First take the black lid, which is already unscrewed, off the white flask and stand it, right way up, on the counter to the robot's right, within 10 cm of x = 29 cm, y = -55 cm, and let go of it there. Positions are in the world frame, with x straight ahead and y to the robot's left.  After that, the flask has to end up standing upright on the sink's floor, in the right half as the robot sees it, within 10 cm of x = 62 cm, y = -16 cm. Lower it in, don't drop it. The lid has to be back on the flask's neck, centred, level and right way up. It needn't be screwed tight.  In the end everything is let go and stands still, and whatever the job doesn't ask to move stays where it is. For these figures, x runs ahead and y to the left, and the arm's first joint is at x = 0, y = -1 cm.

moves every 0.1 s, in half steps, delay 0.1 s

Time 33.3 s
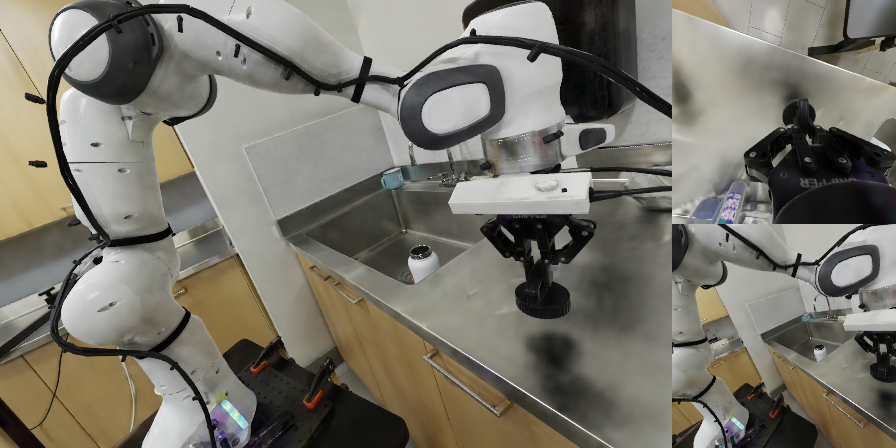C517 R550575354499600503432497573018e443459364

R452490662494510499490
R455490660495510497490
R459490659493510496490
R461492659493510496490
R463492660493510496490
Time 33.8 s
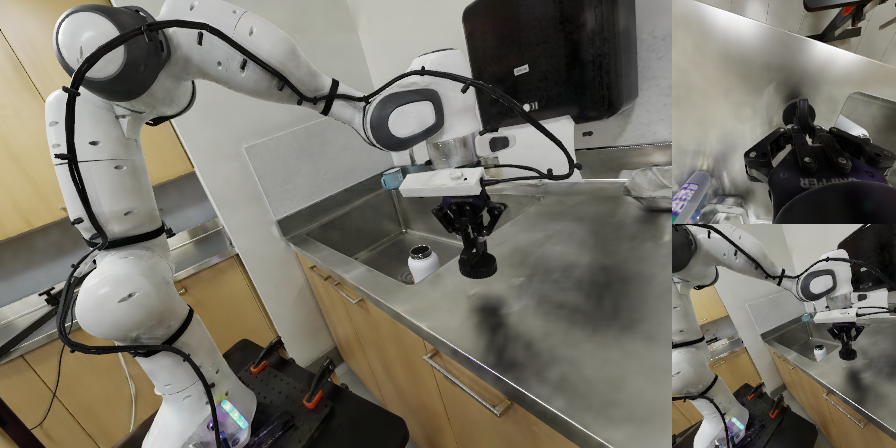C517 R542575389498600503435497576018e437456371

R465492660495510497490
R467494659495512495490
R471492657493512494490
R477494659493510494490
R485498660493510496490
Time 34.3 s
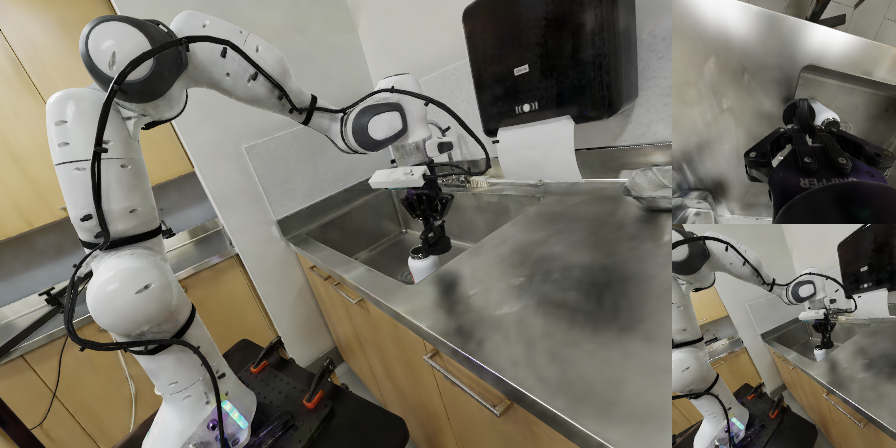C517 R532574423498600503438497579018e434456379

R489508659493510496490
R495526640492510498490
R500542620490510498490
R507558583490508498490
R513570554490508498490
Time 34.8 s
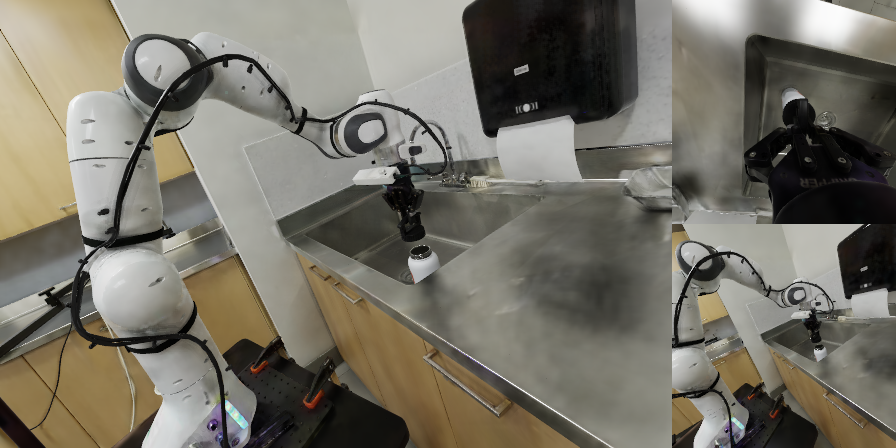C517 R526577450499600503441496581018e436460388

R521564525493506496490
R525554509493504496490
R524532501495504497490
R522514501495504497490
R522504501497504495490
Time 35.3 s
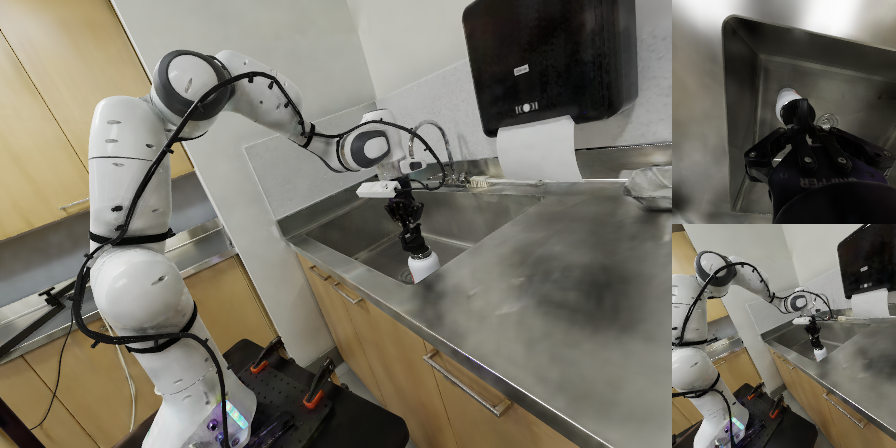C517 R526586453498600501441498581018e439465393

R520500500497504495490
R519502498497504495490
R517502497496504497490
R515504497496504497490
R513504497
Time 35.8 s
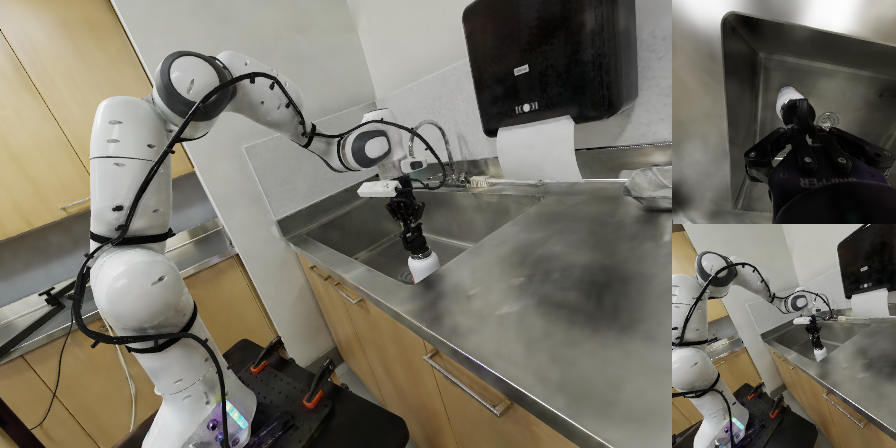C517 R527586454499600501443498582018e440465393

R509504498
R504502499
hold
hold
R498498498
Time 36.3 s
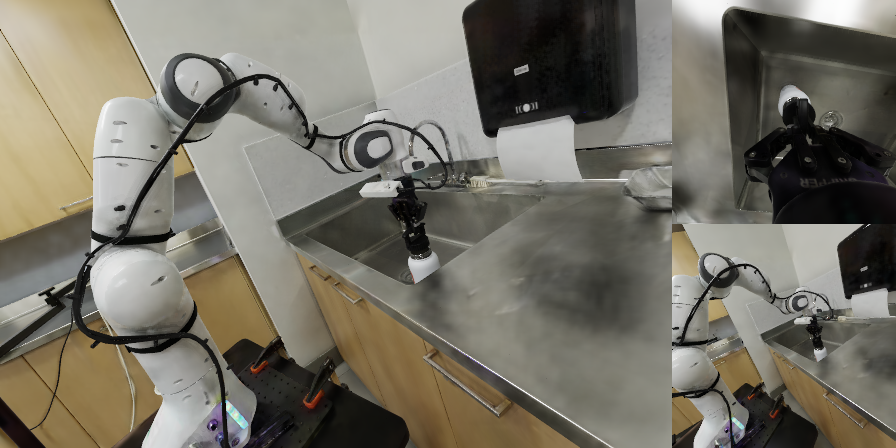C517 R529587454500600500443500582018e441466394

R496498497
R496498497
R496498497
R496498497
R496498497
R496498497
R498506500
R498516500
R498524500
R500532500
R500536500
R502538502
R502536502
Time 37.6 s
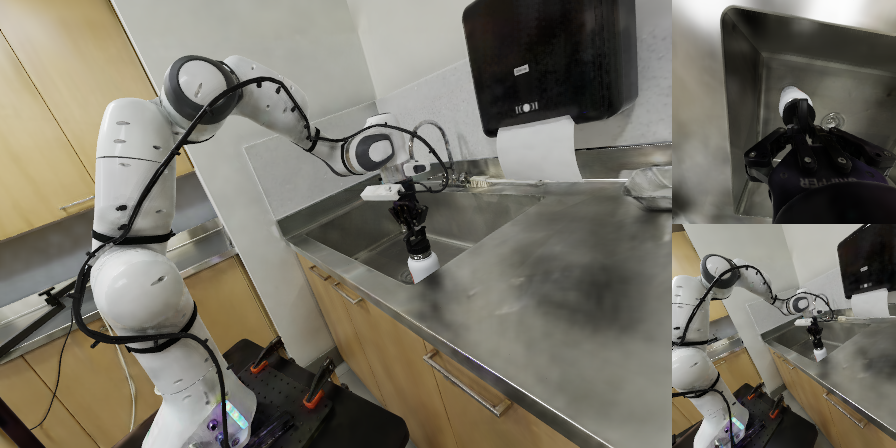C517 R529590453499600499443500582018e442467395

R503532505
R501524504
R501516504
R501510506
R501508506
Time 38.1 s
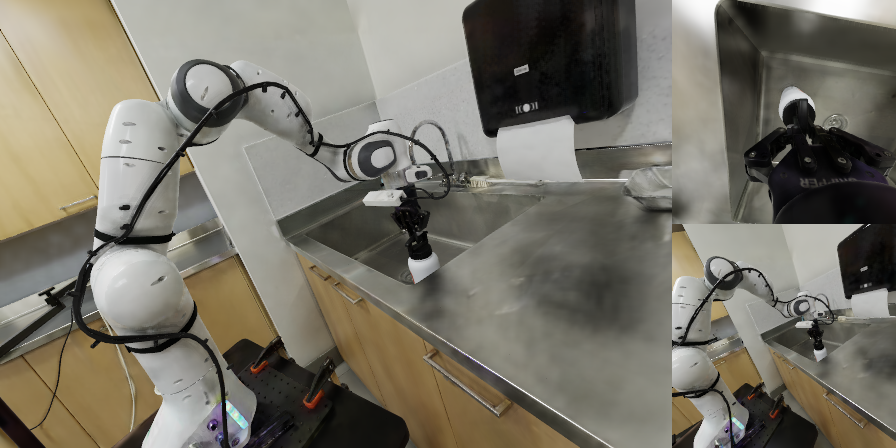C517 R529593453500600499443501582018e443469396

R501508506
R501508504
R499508504
R497508504
R497508504
R498506502
R498506502
R496508501
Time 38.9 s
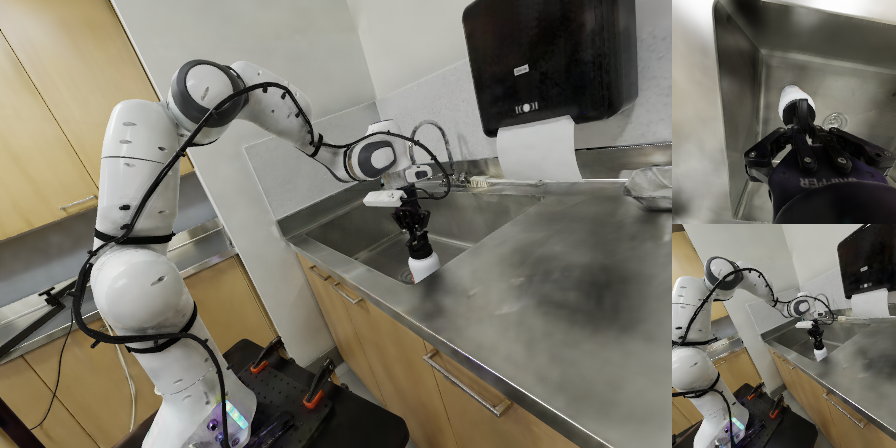C517 R529594454500600500443500582018e443469396

R496508501
R496508501
R496508499500498500528
R496508499500498500528
R496508499500498500528
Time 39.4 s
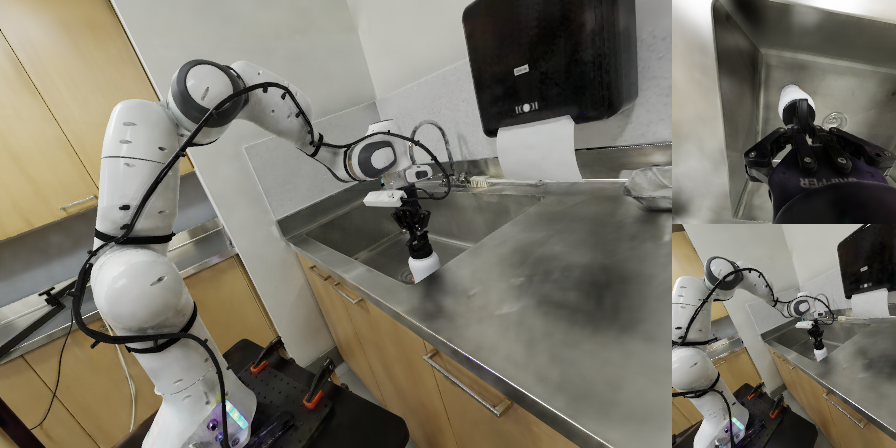C517 R529595454500600500443500582026e443469396

R498500500500500500519
R502488502500500500510
R502482502
R502482502
R502484502
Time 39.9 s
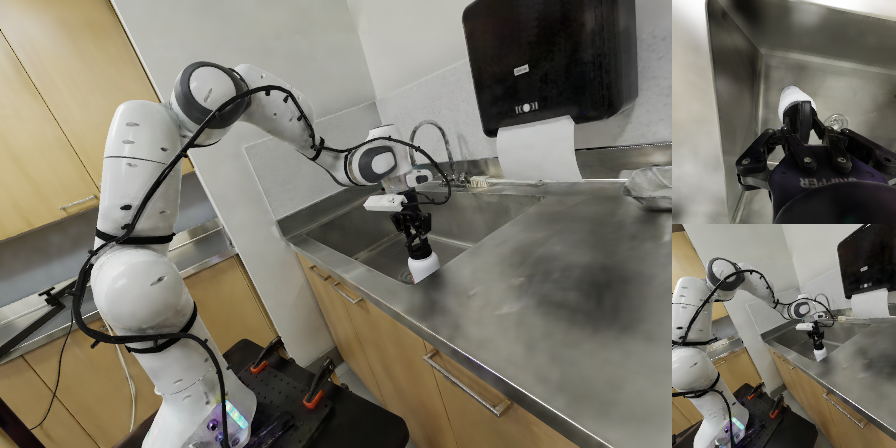C517 R529596454501600500443500582046e443470397

R498488500
R496492497
R495498497
R495500497
R496486497500500502508
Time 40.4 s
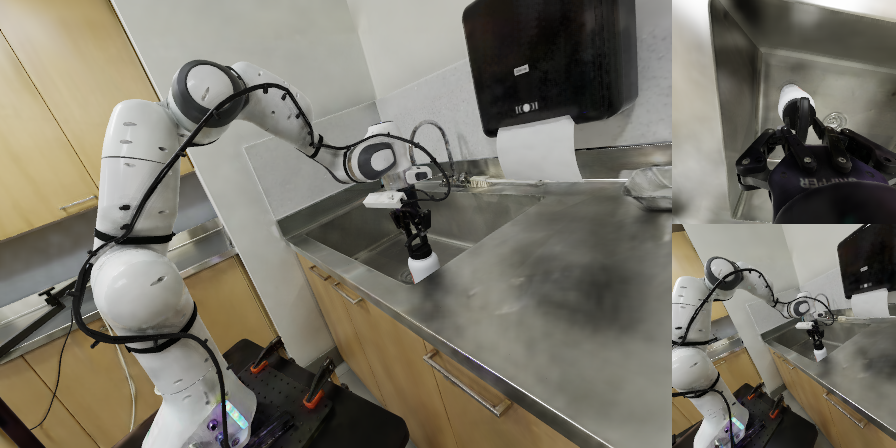C517 R529594454501600500443500582046e442469396

R498470498500500502508
R500444500500500500519
R500422498500500500513
R500418498500500500523
R501422496498500500513
